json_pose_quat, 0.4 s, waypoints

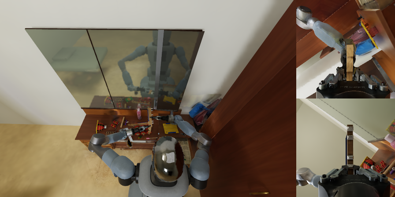R 554 76 264, 0 100 8, 58 7 -81, 14. L 480 83 210, 31 -94 14, 59 8 -80, 30. Camera -124 76 1340, 66 2 -75, 3 -100 0
{"right": {"position": [0.554, 0.076, 0.264], "rotation": [0.701, -0.644, -0.207, -0.225], "gripper": 0.014}, "left": {"position": [0.480, 0.083, 0.210], "rotation": [0.345, 0.099, 0.648, -0.672], "gripper": 0.030}}

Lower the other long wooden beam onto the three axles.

{"right": {"position": [0.554, 0.075, 0.263], "rotation": [0.701, -0.645, -0.207, -0.224], "gripper": 0.000}, "left": {"position": [0.480, 0.081, 0.211], "rotation": [0.344, 0.096, 0.648, -0.673], "gripper": 0.000}}
